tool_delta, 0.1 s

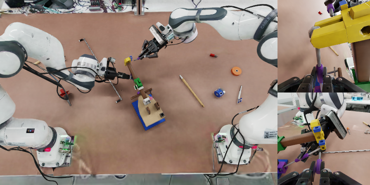R 9 855 541, -77 48 -43, -49 0 87, 11. L -44 929 434, 94 35 -4, 29 -83 -48, 13. Camera 1042, -1 94 34, 100 1 0

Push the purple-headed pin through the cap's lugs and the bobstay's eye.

R499506514500497502489 L500500500500500500487
